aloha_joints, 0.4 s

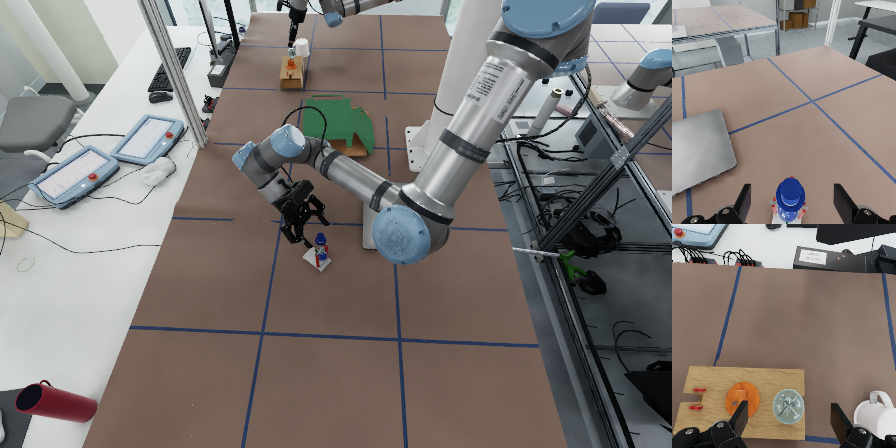R joints 69 -76 84 -58 120 38, 664 -577 150, 34 1 -94, 4 -100 0, 88. L joints -59 -119 -88 -36 -124 -157, 450 551 162, -62 35 -71, 50 87 0, 88. Camera 378 1109 1013, 2 -58 -82, -100 -4 -1
[-1.032, -2.073, -1.530, -0.623, -2.156, -2.748, 1.00, 1.203, -1.323, 1.474, -1.017, 2.094, 0.660, 1.00]

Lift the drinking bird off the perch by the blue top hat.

[-1.032, -2.073, -1.530, -0.623, -2.156, -2.748, 0.54, 1.203, -1.323, 1.474, -1.017, 2.094, 0.660, 1.00]
